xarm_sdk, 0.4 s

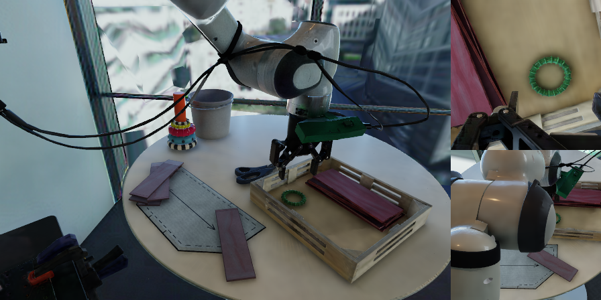R 701 -87 77, 0 0 -100, -91 42 0, 80. Camera 202 -431 463, 54 69 -47, 78 -62 -1
arm.set_servo_cartesian([701.1, -87.3, 77.2, 179.9, -0.1, -115.1])
arm.set_gripper_position(774)

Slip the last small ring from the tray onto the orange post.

arm.set_servo_cartesian([698.4, -88.9, 32.6, 179.8, 0.0, -114.8])
arm.set_gripper_position(769)
